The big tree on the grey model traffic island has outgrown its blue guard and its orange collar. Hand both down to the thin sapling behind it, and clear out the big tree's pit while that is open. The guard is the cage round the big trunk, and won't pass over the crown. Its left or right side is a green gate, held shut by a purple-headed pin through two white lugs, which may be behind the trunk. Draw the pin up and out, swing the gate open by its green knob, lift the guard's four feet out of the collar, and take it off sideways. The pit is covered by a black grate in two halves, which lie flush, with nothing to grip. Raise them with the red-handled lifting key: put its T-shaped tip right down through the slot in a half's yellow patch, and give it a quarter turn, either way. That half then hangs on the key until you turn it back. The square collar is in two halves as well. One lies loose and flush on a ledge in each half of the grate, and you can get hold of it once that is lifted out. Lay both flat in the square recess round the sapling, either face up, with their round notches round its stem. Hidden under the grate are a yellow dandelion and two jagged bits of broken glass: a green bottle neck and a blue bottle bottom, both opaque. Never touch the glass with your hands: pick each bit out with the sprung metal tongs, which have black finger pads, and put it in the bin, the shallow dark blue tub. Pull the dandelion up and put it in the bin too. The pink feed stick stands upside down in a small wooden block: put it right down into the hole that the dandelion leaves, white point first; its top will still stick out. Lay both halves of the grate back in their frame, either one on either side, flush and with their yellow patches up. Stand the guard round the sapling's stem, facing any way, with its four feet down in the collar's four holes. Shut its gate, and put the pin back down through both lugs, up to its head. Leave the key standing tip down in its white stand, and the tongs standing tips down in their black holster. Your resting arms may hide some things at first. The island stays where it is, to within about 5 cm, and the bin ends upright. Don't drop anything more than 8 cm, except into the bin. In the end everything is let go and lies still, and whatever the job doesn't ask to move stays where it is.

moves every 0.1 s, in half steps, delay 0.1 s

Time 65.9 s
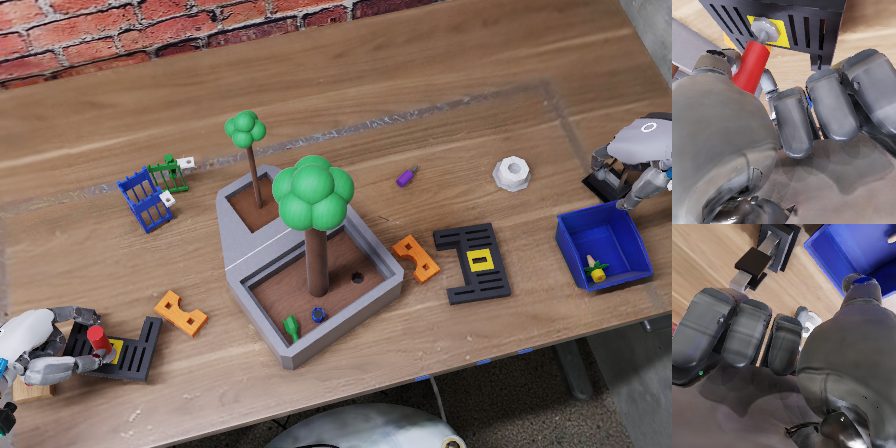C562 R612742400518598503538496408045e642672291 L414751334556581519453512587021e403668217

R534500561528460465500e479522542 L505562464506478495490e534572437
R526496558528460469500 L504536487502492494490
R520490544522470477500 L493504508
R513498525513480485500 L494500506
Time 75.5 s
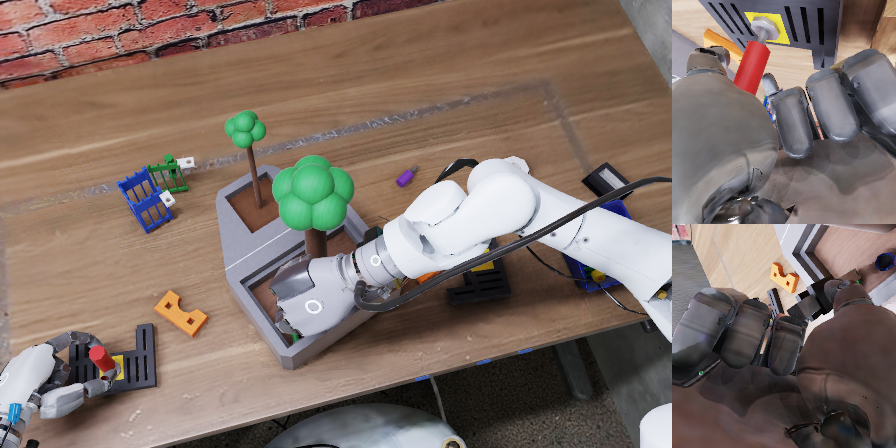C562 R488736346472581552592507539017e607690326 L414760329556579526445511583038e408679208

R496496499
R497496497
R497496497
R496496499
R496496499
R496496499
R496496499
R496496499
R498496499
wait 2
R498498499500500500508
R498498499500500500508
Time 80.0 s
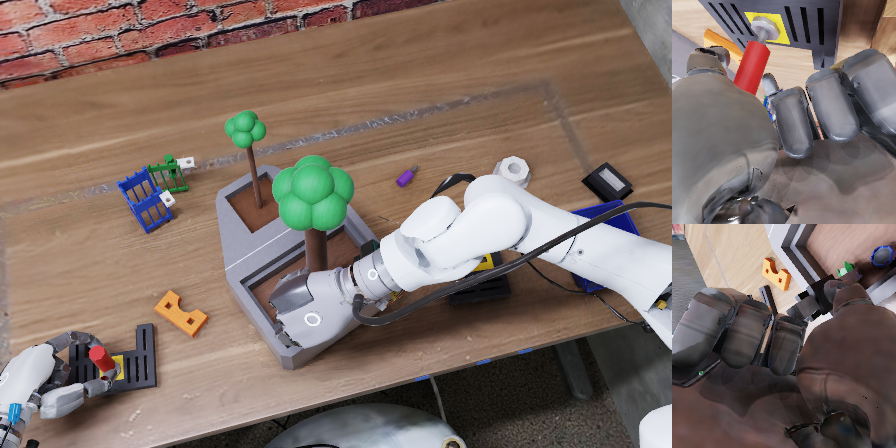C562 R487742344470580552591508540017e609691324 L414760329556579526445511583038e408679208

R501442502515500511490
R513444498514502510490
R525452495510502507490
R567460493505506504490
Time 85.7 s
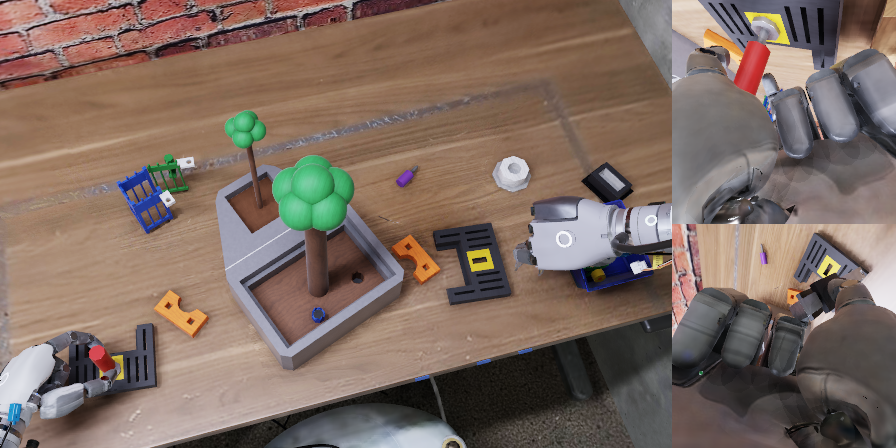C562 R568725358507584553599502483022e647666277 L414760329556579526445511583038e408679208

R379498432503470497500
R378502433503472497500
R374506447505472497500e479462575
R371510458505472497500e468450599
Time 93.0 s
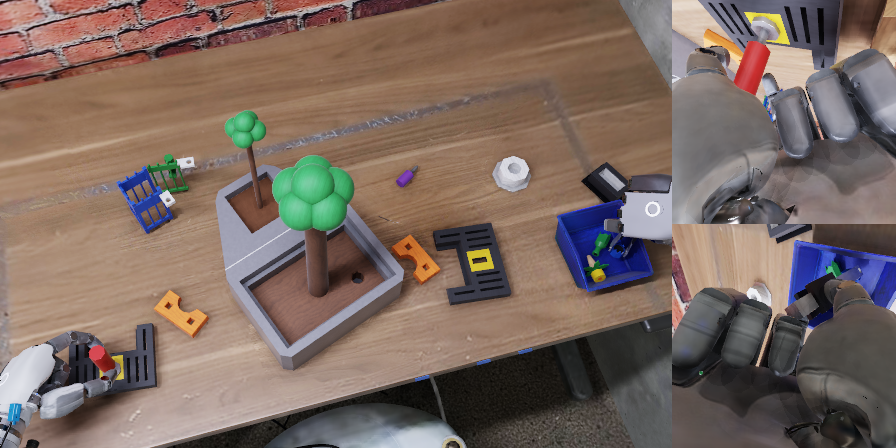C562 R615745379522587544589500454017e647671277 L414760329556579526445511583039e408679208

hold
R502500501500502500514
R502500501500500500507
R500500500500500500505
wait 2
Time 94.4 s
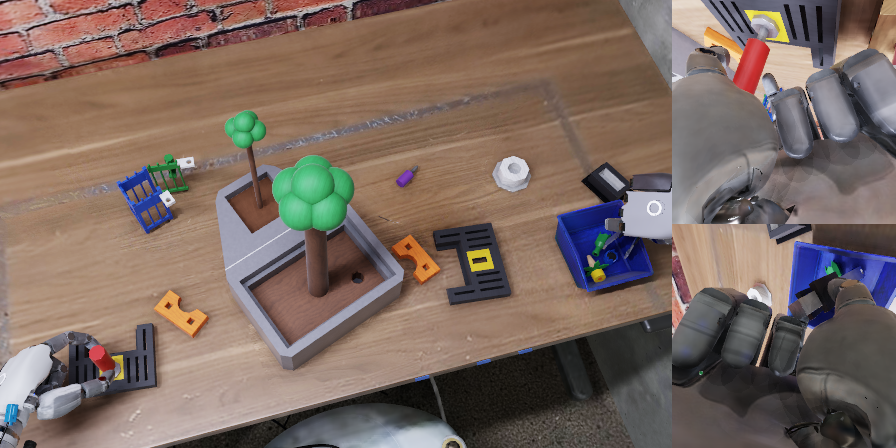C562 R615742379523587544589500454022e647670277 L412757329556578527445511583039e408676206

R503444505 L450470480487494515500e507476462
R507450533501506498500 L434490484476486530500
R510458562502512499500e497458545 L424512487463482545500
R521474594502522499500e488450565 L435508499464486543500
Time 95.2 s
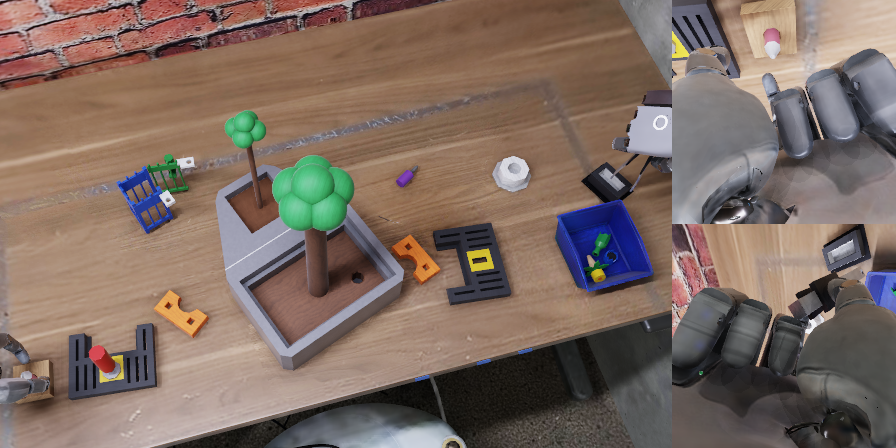C562 R619731405533587537573502431022e643658294 L388757326512599496425512565039e405665210

R507572561497532497500 L480512502458484550500
R491562543500520500500 L487514496464488541500
R492556527501512498500e489558515 L487512502468486536500e500602567
R494534506e494542506 L498502514479488527500e501586557
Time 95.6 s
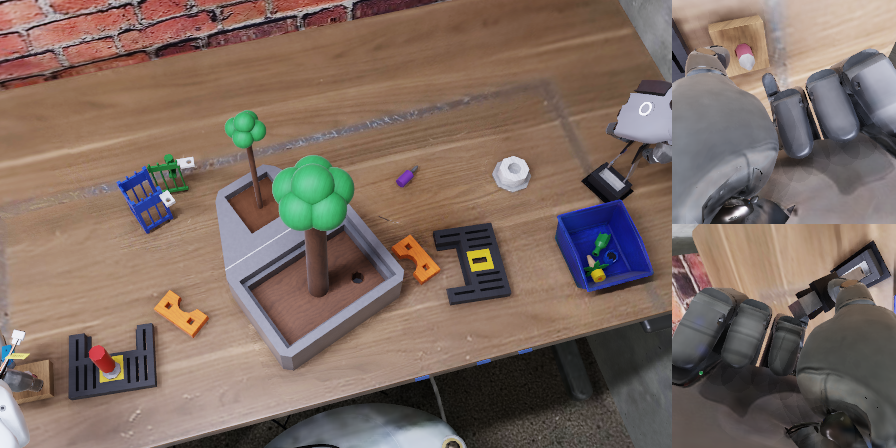C562 R621743413540586531562499421022e641662299 L383760323489596474418506557039e401666222

R493504504 L515494526489492515500e502560547
R502490507 L522490530
R503496503 L509492517
L501496504
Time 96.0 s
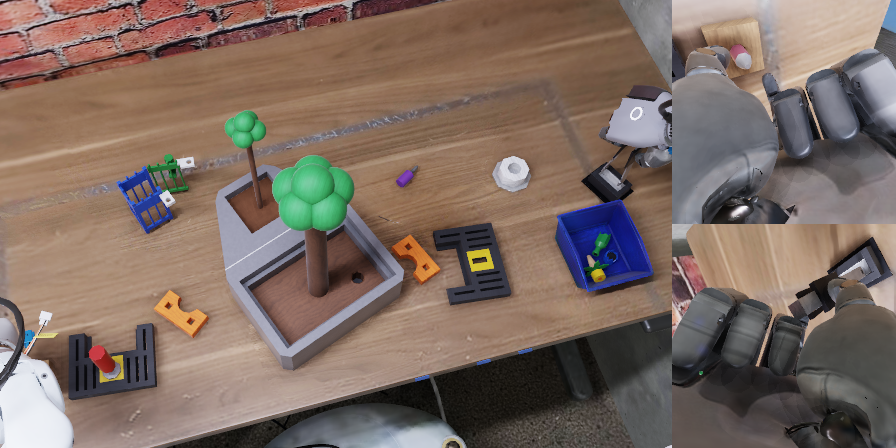C562 R620744414539587531562500421022e640666300 L384760326484594469416504554039e402674227

hold
hold
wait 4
R500504500506498506500
R502506499514498510500
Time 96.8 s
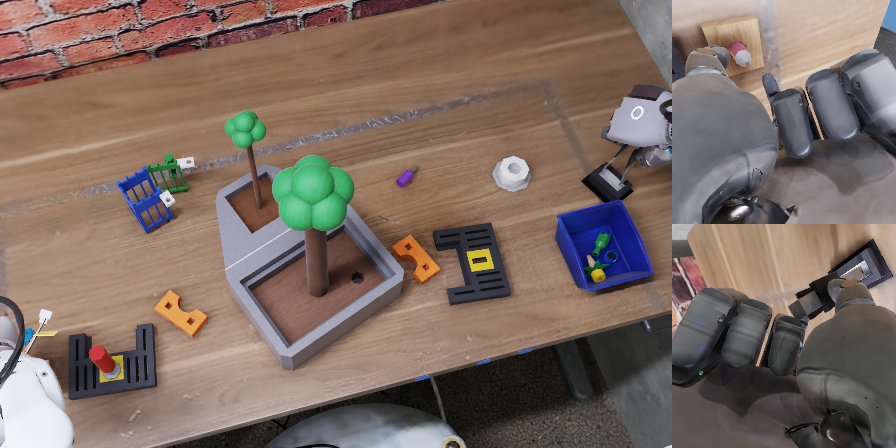C562 R620743414538587532562502421022e640666299 L385760326484594469416504554039e402674227

R507516496509502505500
R506520494e497542489
R499520498e491554495
R493516502
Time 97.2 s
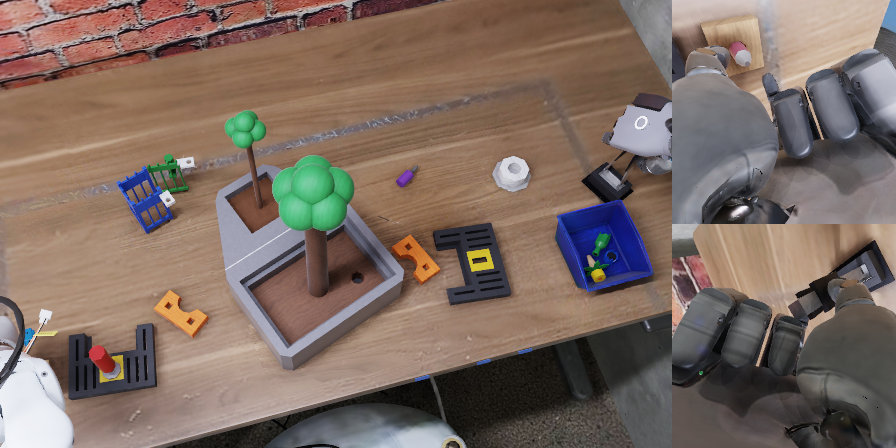C562 R621748413536586535562506422022e641670296 L385760326484594469416504554039e402674227

R497512510
R501520504
R499514502e491524501
R499504502e493520502
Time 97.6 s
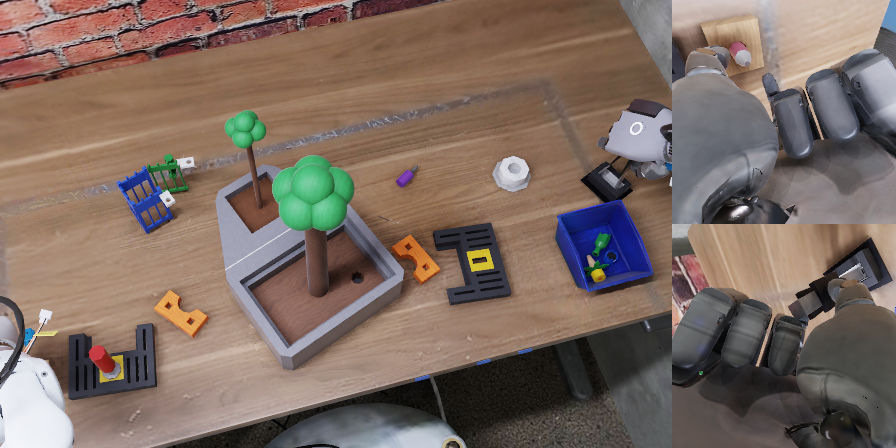C562 R621751414536586536562507422022e640675296 L385760326484594469416504554039e402674227

hold
hold
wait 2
L500516500
L501532502500502500500
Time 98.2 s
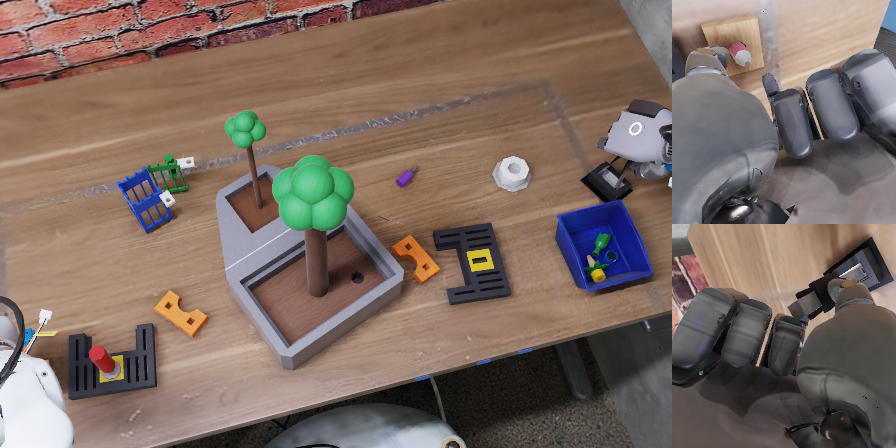C562 R620751414536586536562507422022e639677296 L384760326484594470416503554039e402676228

L502542501
L502540499
L500524500e511526493
L500510500e509516492
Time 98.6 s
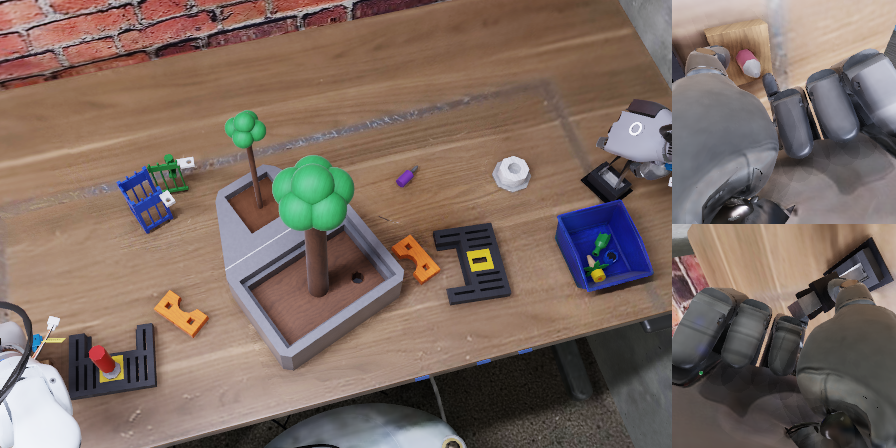C562 R620751414536586536562507422022e639677296 L385767326483594470417503555039e403679228

L499504498
L499504498
hold
hold
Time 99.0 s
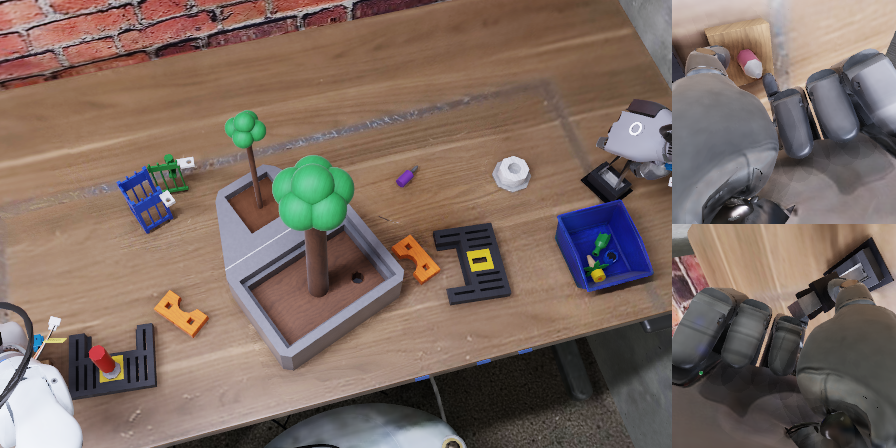C562 R620751414536586536562507422022e639677296 L385767326484594469417503555039e404681227

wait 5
R500500500500500500525 L501500498500500500460
R500500500500500500525 L500500500500500500460
R501500498500500500513 L500498500500500500489
L500498500502500501489
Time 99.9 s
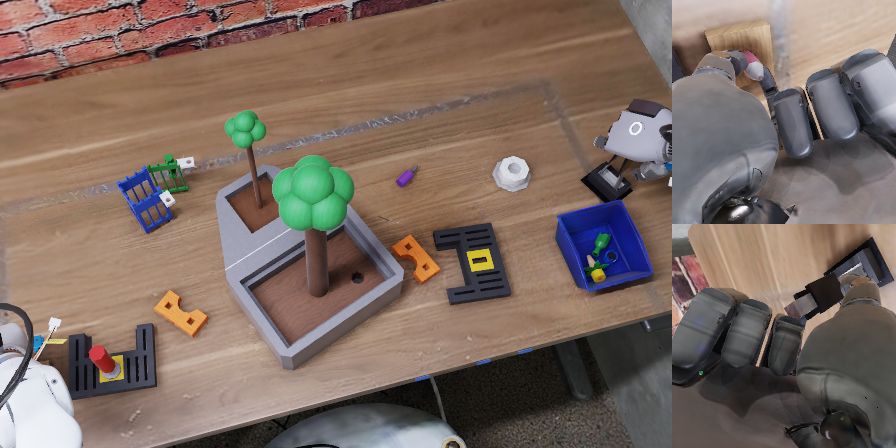C562 R620750414536586536561508421044e639677296 L385767326484594469417504555013e404681227

L500498500502500501489
hold
hold
hold
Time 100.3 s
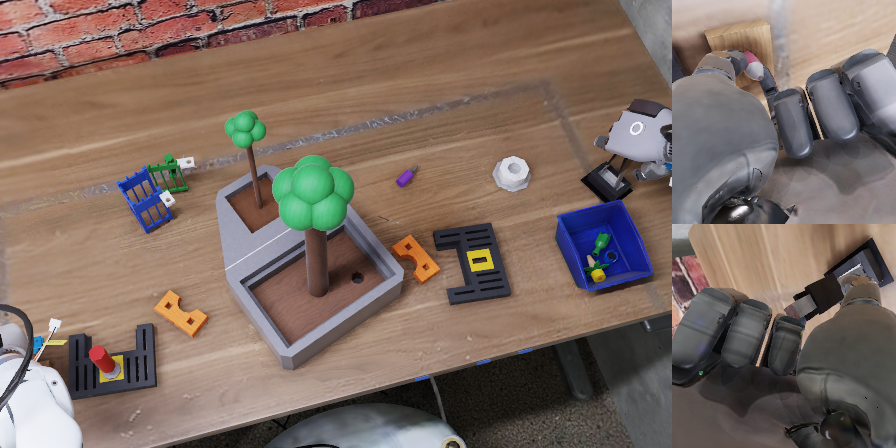C562 R621751414536586536562507422044e640676295 L385767326484594470417503555013e404680227

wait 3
R495480496 L500480500
R492458493 L500462500
R478436483496500505500 L511438505504500493490
R466428473493502508500 L524426505509502484490
R437440452483506522500e501520484 L545406512520504470490e502454440
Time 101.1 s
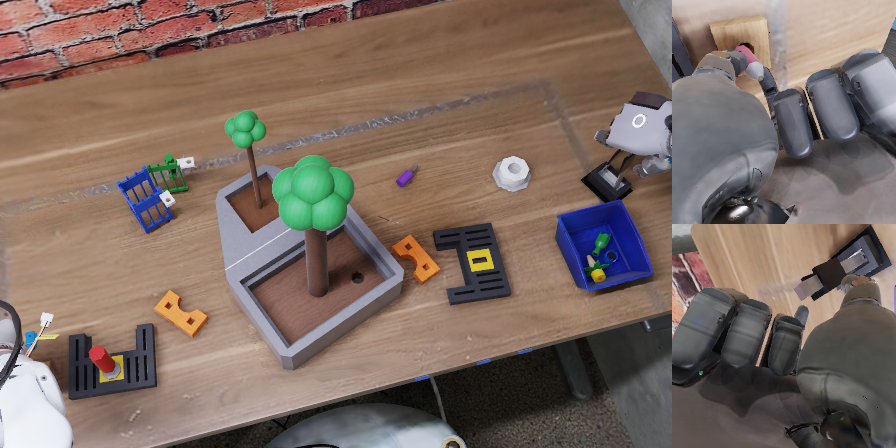C562 R616740410533589533560507420044e641675293 L388758326491596472417508555013e403675223

R412454433473510534500e496534484 L565396514526506462490e522498413
R395464426468512543500 L593398505530504449490e540542397
R394464428468514544500 L607390499535504442490e551564396
R398480423463516547500 L614400497534502443490e557572409
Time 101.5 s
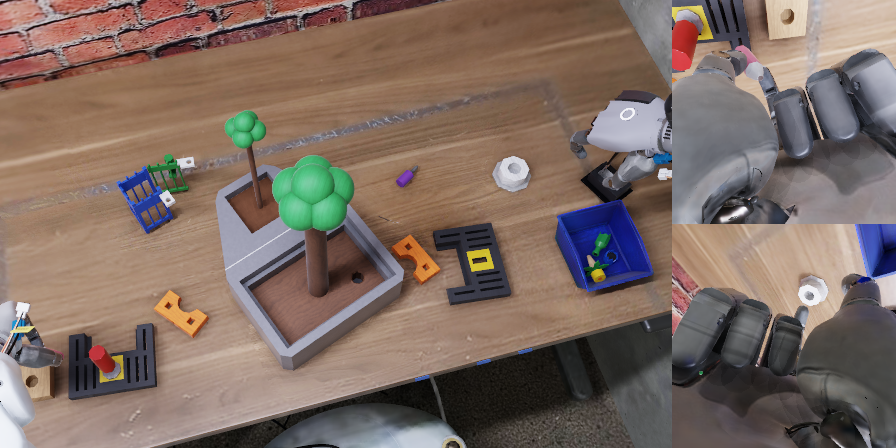C562 R598732397510599513552506415044e641678290 L402743329513598486422519560013e405675214

R395484418460516548500 L609426498529500452490
R395484418458518550500 L623462502525502460490
R394484417458518550500 L631480502523504465490
R394484417458516550500 L638494500521504465490
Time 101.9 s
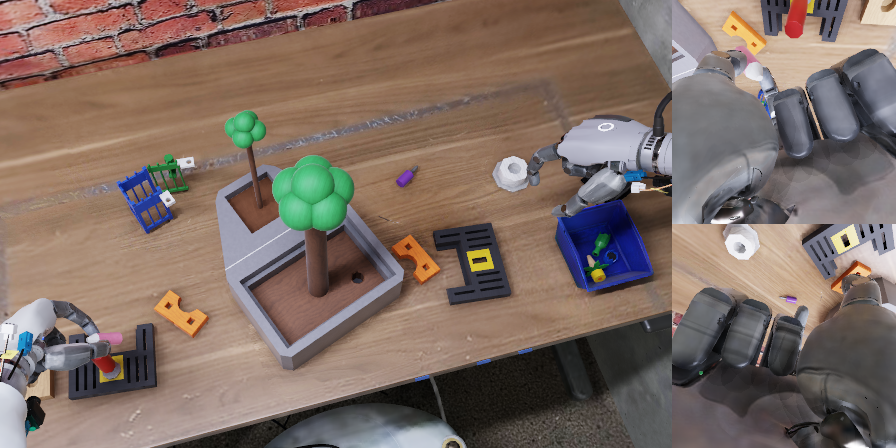C562 R574727380469593482539496408044e640685282 L428730329546588507432531566013e418690200

R390482414459516552500 L642500500519504464490
R390482414459516552500 L642498501521506460490
R389482412460516550500 L643494504521506458490
R388482414460516548500 L640492507524504455490
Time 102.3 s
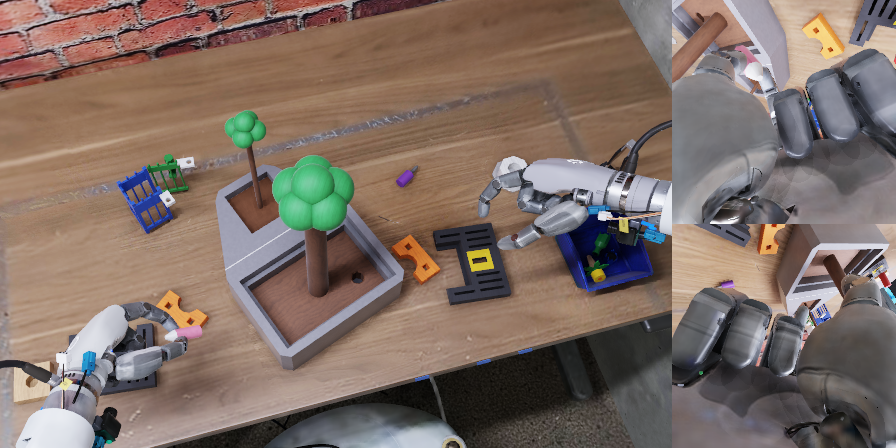C562 R552722364435567465532482407044e637694269 L455729330568572517443537573013e432700194

R385480411460514548500 L641490510525506453490
R392482415464512543500 L641490510526506449490
R401484420467510540500 L639490511526504449490
R426488440477508528500 L636490512524506449490
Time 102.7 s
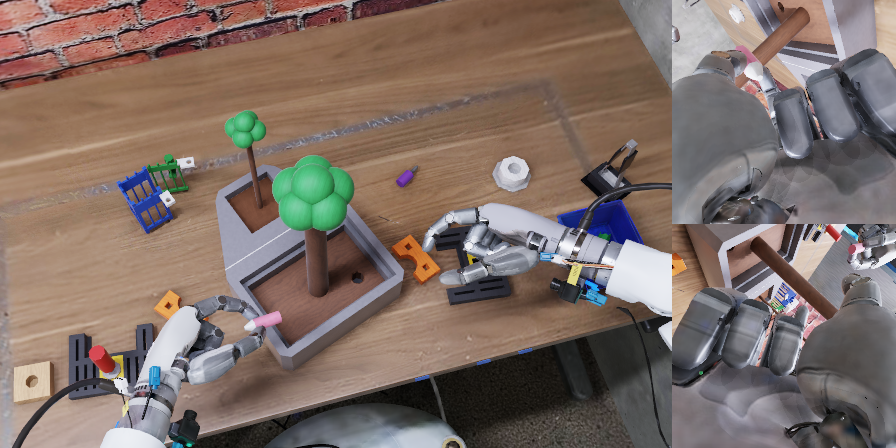C562 R531718348415533460530469410044e632701257 L481725333587542526457537582013e447709192

R448494457484504518500 L636488514524506449490e568536519
R475496480493502508500 L619486520521504458490
R492500493 L609486519516504467490
L580484520510504482490
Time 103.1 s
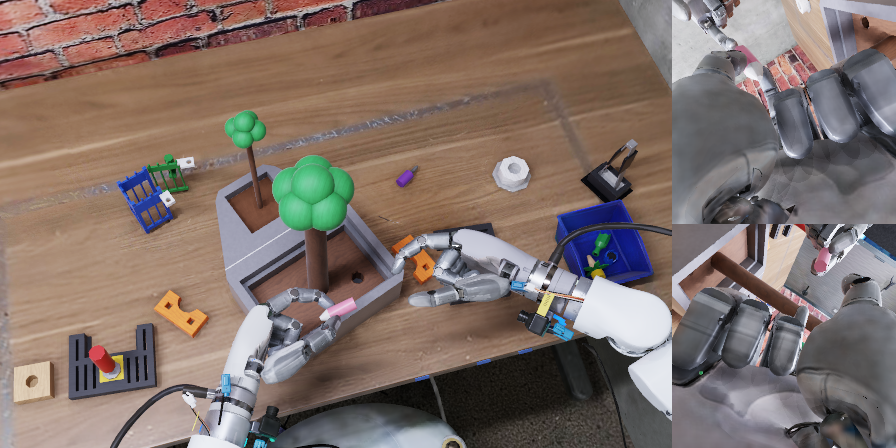C562 R525717343412524459531465412044e629703251 L504722336595511528470535589013e459714194

L559486518504502493490
L529490513
L513494504
L503496503
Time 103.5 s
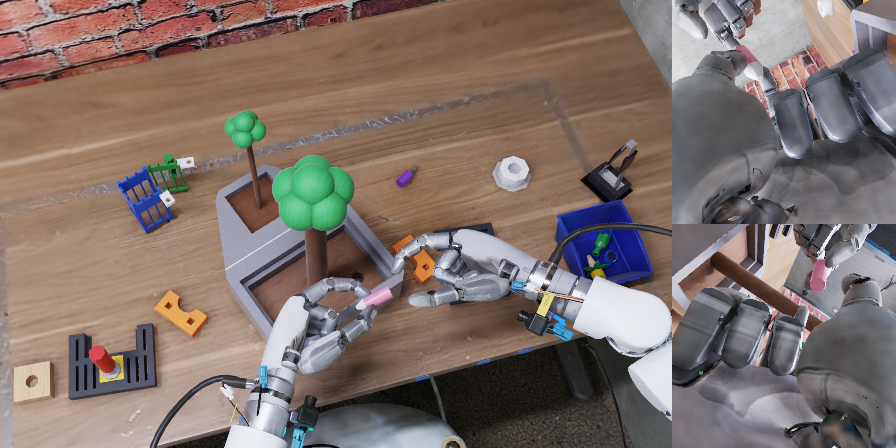C562 R525717343412524460531465412044e629703251 L512721338596508527472535589013e463717197

hold
hold
hold
hold
hold
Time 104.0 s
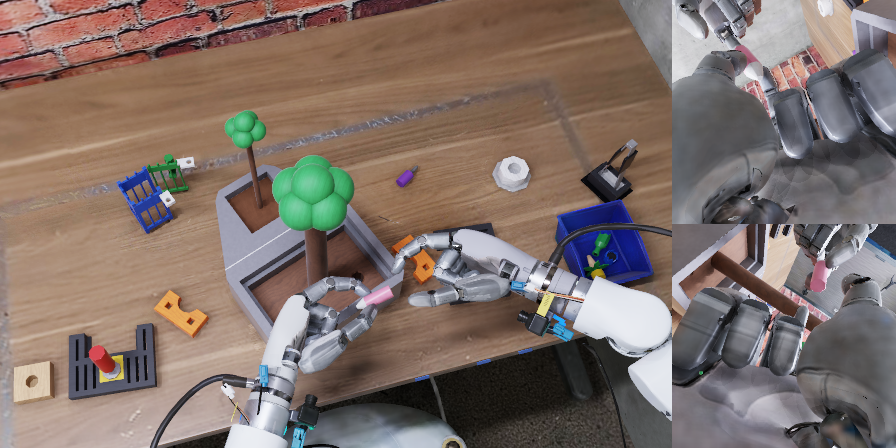C562 R525717343412524460531465412044e629703251 L512721339596508527472534590013e463717197

hold
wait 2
R485504495502500501489
R469508493502500501489
R462508486500498500495
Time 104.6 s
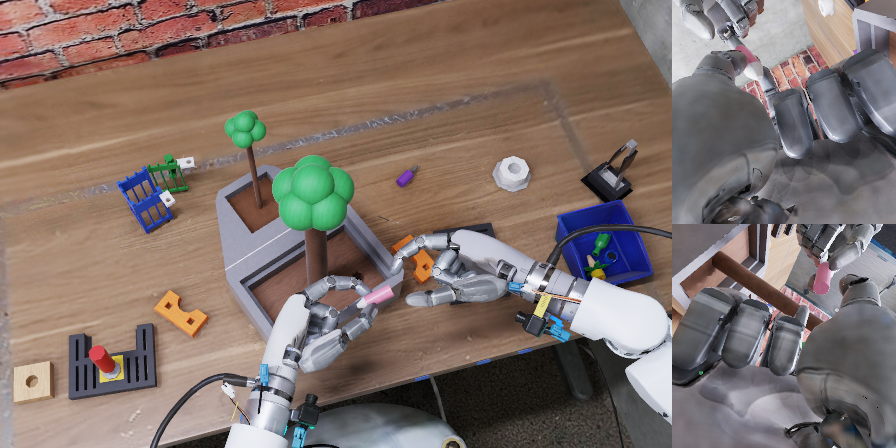C562 R522718343411524460530466411034e629704251 L512720339596508527472534590013e463717197

R465506485
R478502489
R492498493
hold
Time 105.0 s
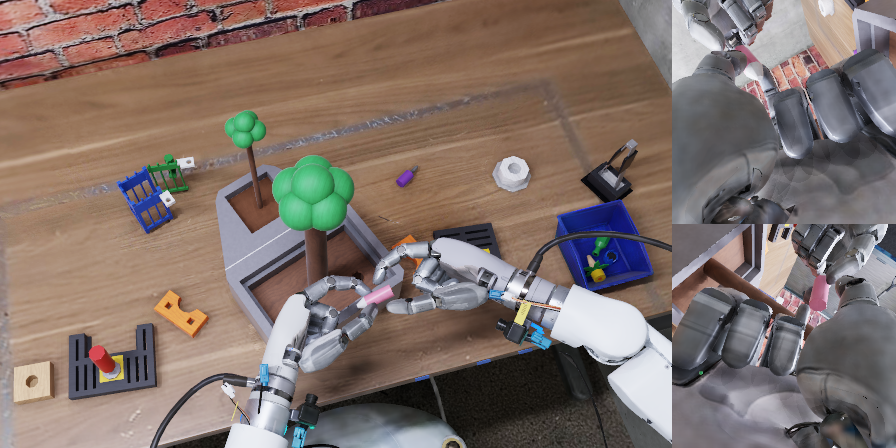C562 R518719341412524460531465411034e628705252 L512720339596508527472534590013e463717197

hold
hold
R500498500500500500466
R500500500500500500466
R498500499500500500491
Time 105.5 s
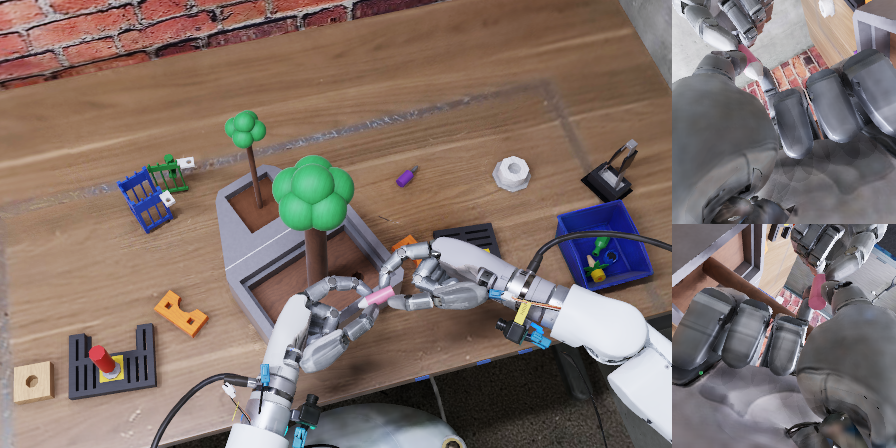C562 R518719341412524460531466411012e628705251 L512720339596508527472534590013e463717197

R498500499500500500491
R499500498500500500491
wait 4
L498502499500500500526
L498502499500500500526
L498502499500500500519
hold
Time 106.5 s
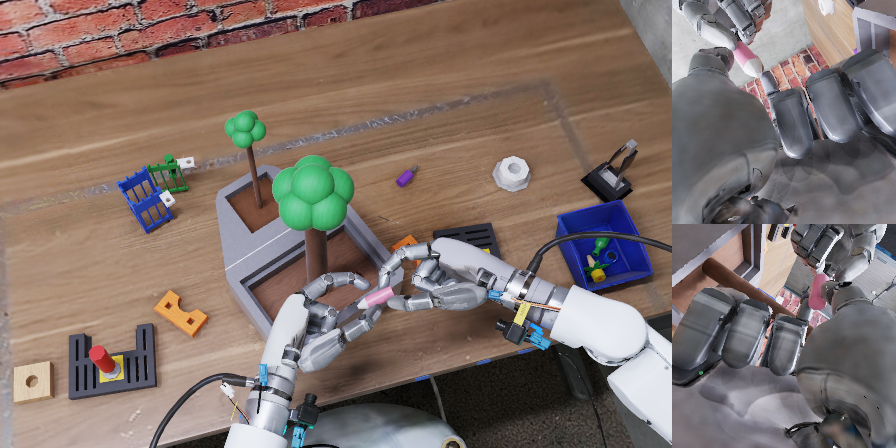C562 R518719341412524460531466411012e628705251 L511720339596508528472534590034e463717197

L502502499
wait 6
R517496507 L484504491500500500505
R531492514 L464510483500500500505
R530502526506500487491 L420522475499500504500
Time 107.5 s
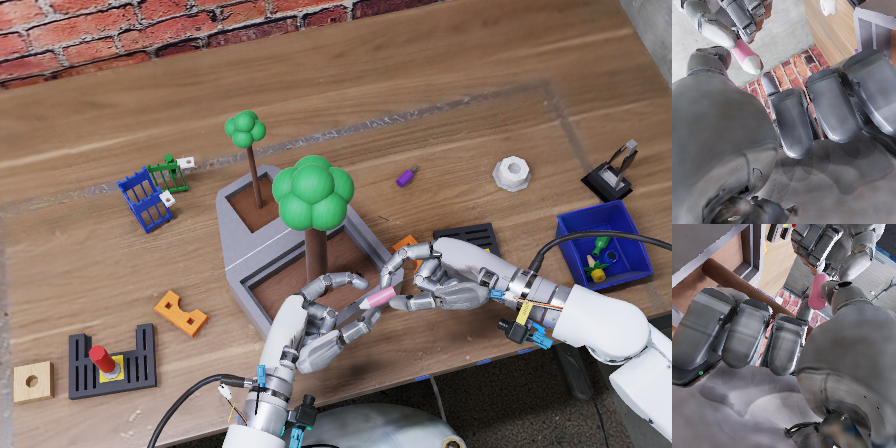C562 R520718342412524459531465412012e629704253 L509720337596507527472534590038e461716196

R519514533512500474491 L390526471498500508500
R500528542522498455491 L366524474496498511500
R483538547528498442491 L359522476496496511500
R471538546530496436491 L355520476498496514500
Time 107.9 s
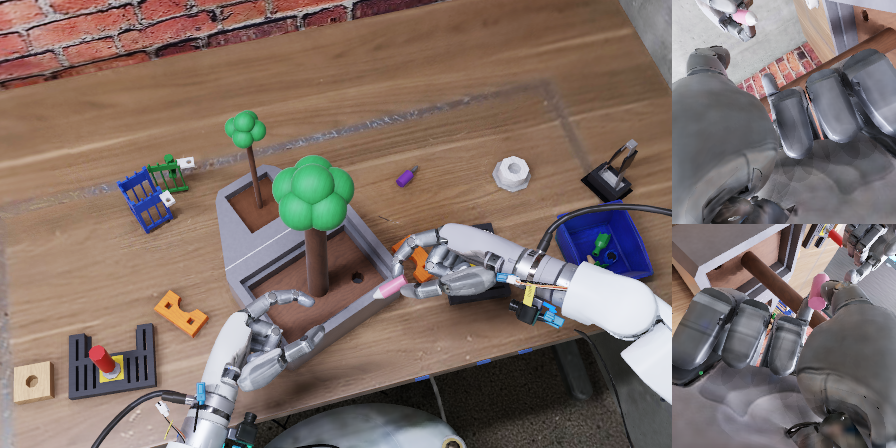C562 R522726350424554464521469407012e633699264 L486724332596511526472534590038e452712193

R464538541530494436491 L355522476497498516500
R461538540530492436491 L356522479497498516500
R458538535527492439491 L356522479497496516500
R468520517517494464491 L409514489499496510500e463482503
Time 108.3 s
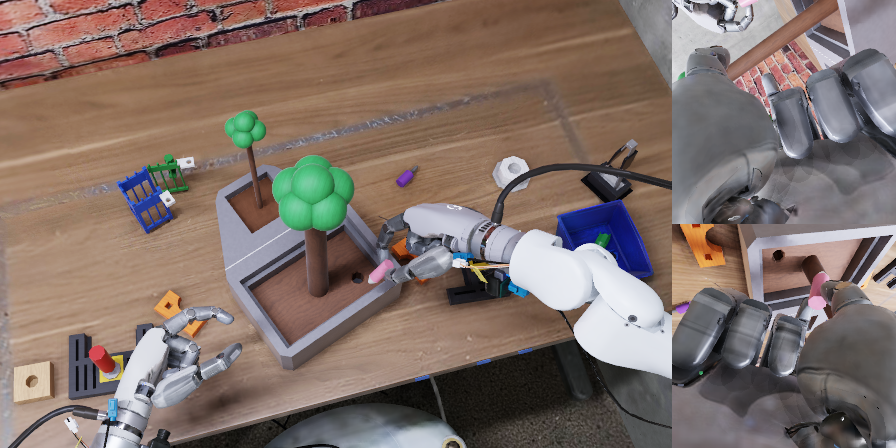C562 R517735359458588477511480403012e633693289 L459728327594520526468532589038e443707192

R469526513515494465491 L407512490499498510500e462482509
R479526514514496469491 L442510491498500508500
R469538520517494457491 L409514491498496512500
R472556525518496453491 L390520483500498515500
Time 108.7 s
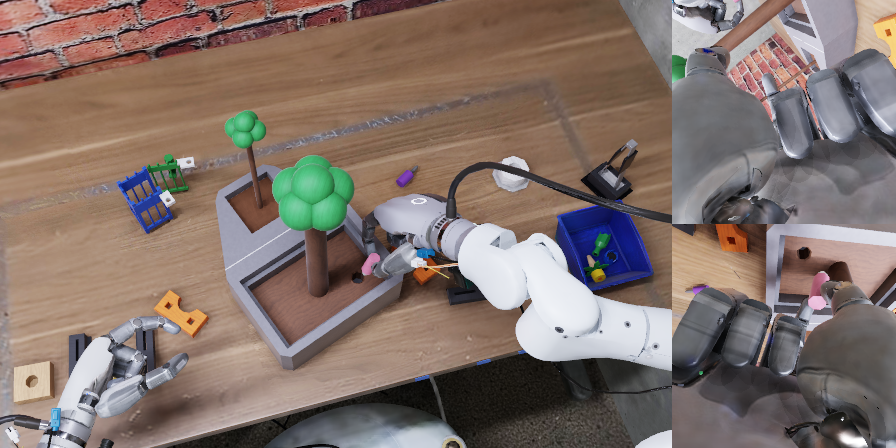C562 R514740364480597488509489401012e623693309 L446730325593526526467531589038e436705194

R470572522517496453491e394506595 L357528483498496520500
R481572509509496469491 L358536486497498524500
R493564496500496487491 L361540489496498528500
R504532501 L381556499495496538500
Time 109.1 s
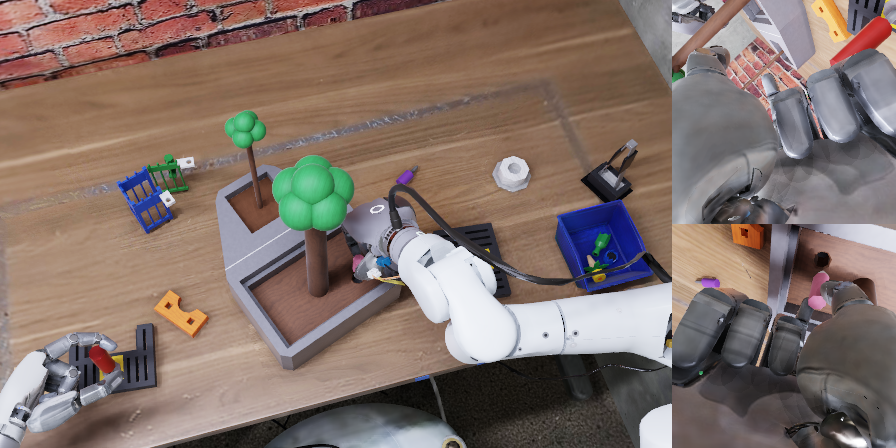C562 R510752366501600495510495401011e610695320 L420738321588541525462527588038e429703200

R502512501 L400568507494496546500
R500502500e501516484 L450568520495496551500
Re501518482 L491566531494496553500
L523544526496500541500
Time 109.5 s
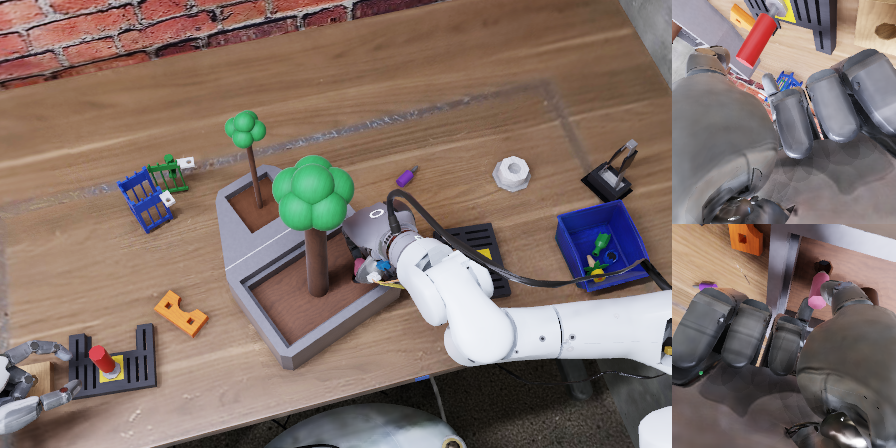C562 R510753366501600494510494401011e610696318 L407752325566571525451515586038e425703205

L530530518496500526500
L520514508498500512500
L510504501
hold
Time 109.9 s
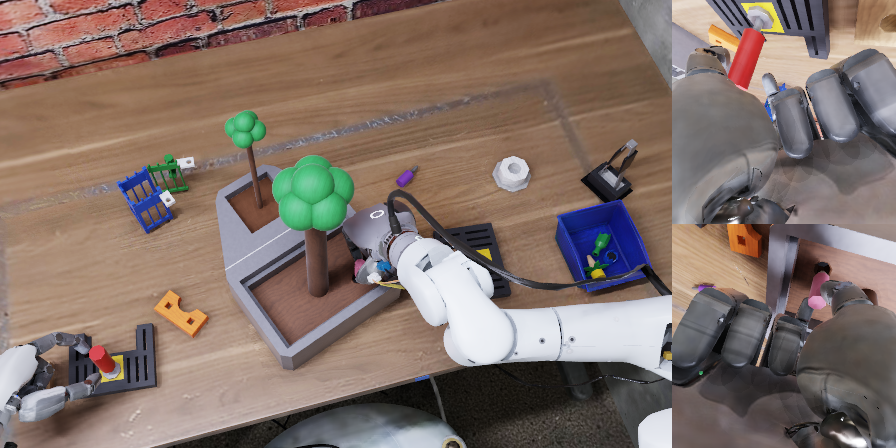C562 R510753366501600494510494401011e610697317 L411755327557578524450511586038e426703203

hold
R499498502
R499498502501500502491
R499502502
R501510498
R501518498e497518482
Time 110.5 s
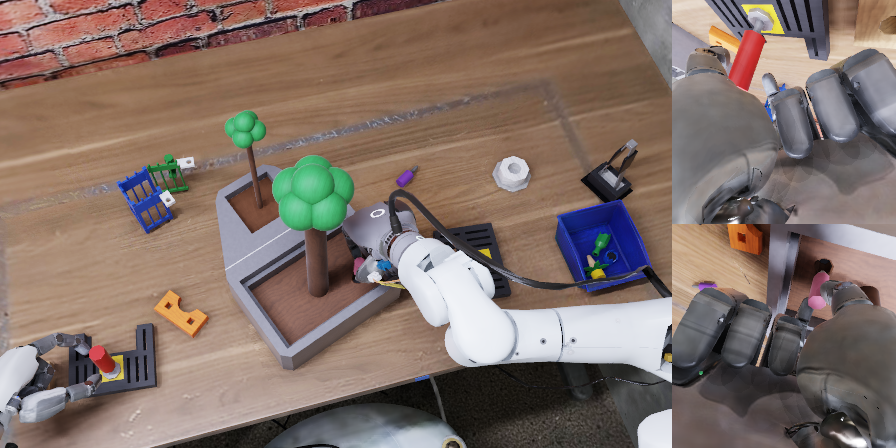C562 R510754367500600495510495401011e610698316 L411756327557578524450511586038e427703203

R500524500e498522479
R502530499
R502528501
R502528499
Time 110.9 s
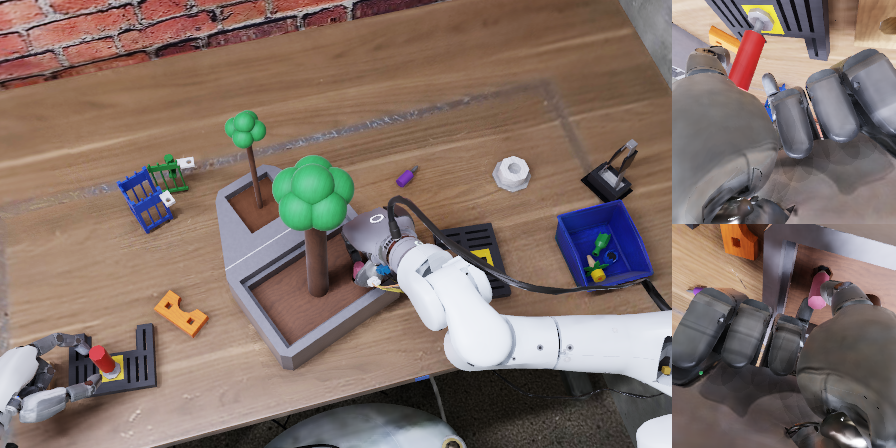C562 R510758367500600495510495401011e610701313 L411756327557578524450511586038e427703203

R501526498
R501516498
R501508496
R501504496
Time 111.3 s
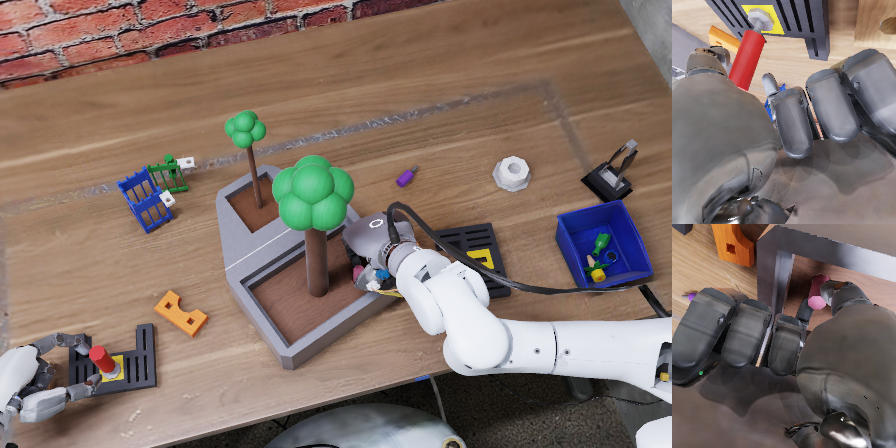C562 R510761367500600496510496401011e610702312 L411756327557578524450511586038e427703203

R501504498
R501504498
R501504496
R501502496
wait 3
R501502496
hold
hold
R501502498498500499518
R501502498498500499518
R501502498498500499513
hold
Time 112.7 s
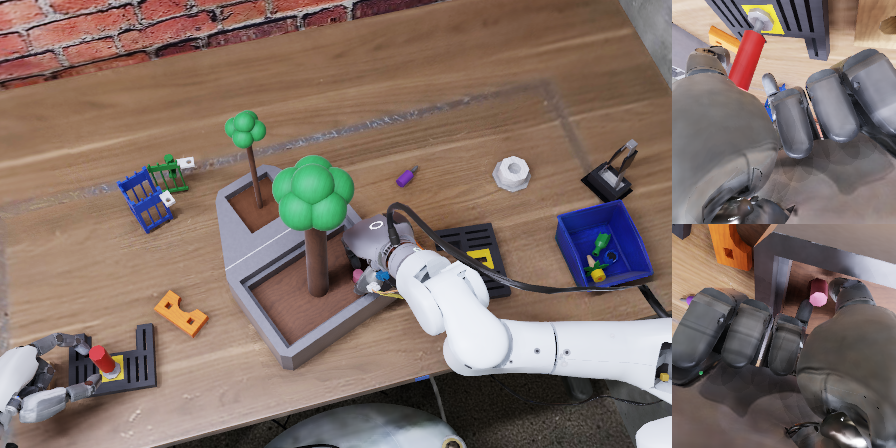C562 R510762366500600494510494401024e610702312 L411756327557578524450511586038e427703203

hold
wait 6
L506510506498500499500
L515520511495498496500
L523522515
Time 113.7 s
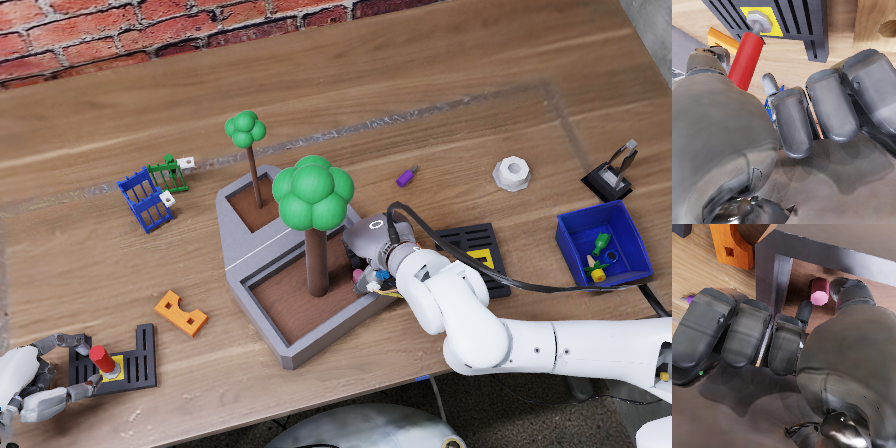C562 R510762367500600494510494401024e610702312 L412758327558578523449513585038e427703204

L524520516
L515510511
L506504506
hold
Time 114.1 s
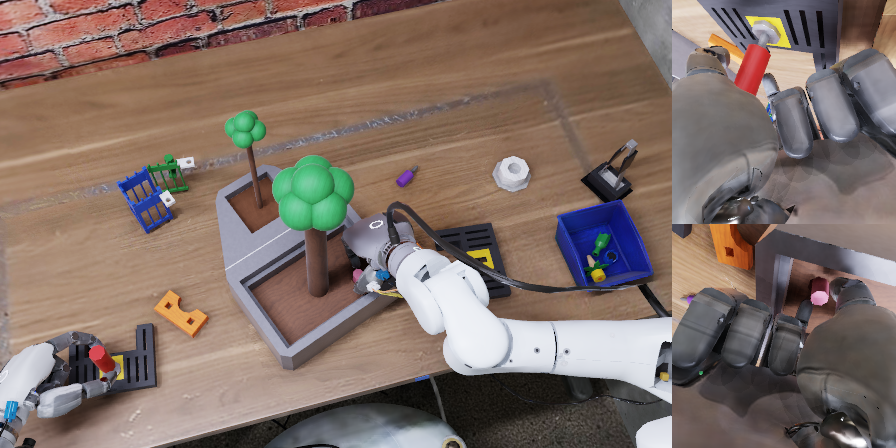C562 R510762367500600494510494401024e610702312 L415760329558578523449513585038e428705205

hold
hold
hold
L500500500500500500461
L500500500500500500461
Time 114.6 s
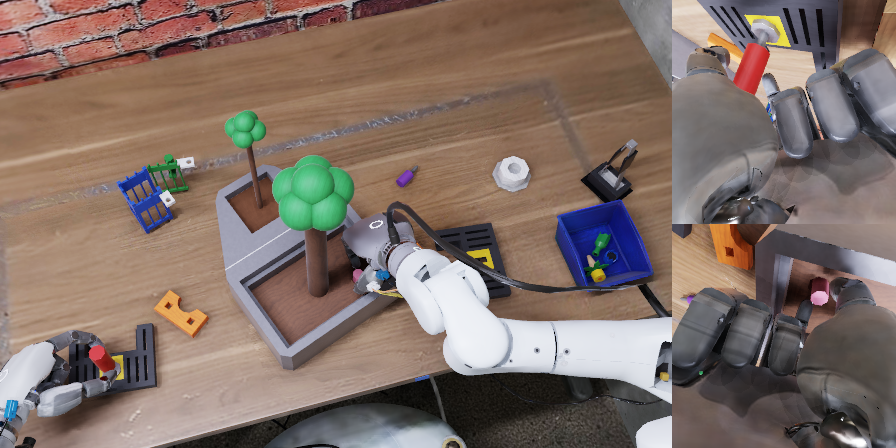C562 R510762367500600494510494401024e610702312 L415760329558578523449513585021e428705205

L500500500500500500482
L500500500500500500482
L500500500500500500482
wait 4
R500480500 L500484500500514500490
R500458500 L500470500500528500490
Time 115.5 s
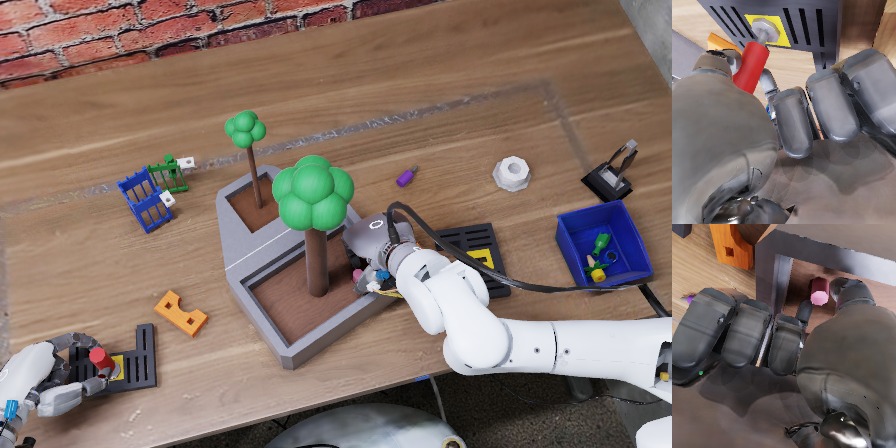C562 R510761366501600494510494401024e610702312 L415760329559578521451514586021e427704206

R507436504503504509500 L514448509499536502490
R517426507505508518500 L531432516502538501490
R543442515504510522500 L570418517504540501490
R563460521502510521500 L597414519504540501490
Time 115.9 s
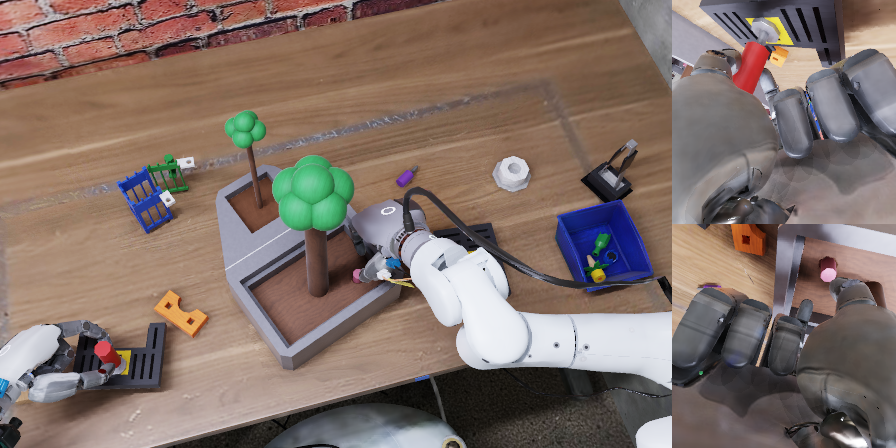C562 R513749368490599496506496400024e618697309 L422749330563578504476515596021e419700216

R597470538504510516500e590462425 L623420515504552501490
R616470550504508514500e595440420 L630430513502562501490
R633472557505508510500 L633446522504566499490
R638470561506508508500 L636454535504568499490
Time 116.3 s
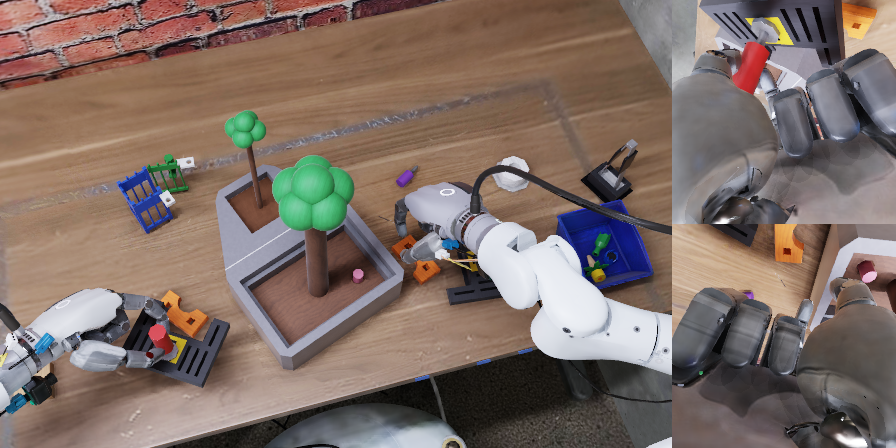C562 R533744375479598496502497400024e634687296 L447736331560577479515514598021e416699230

R640474555504508507500 L630470561504558499490
R644476550504510507500e541468408 L625476584506546500490
R649478546503510509500e527504399 L610492590505534497490e536490657
R653482540501512511500 L596504588502528499490e542476651
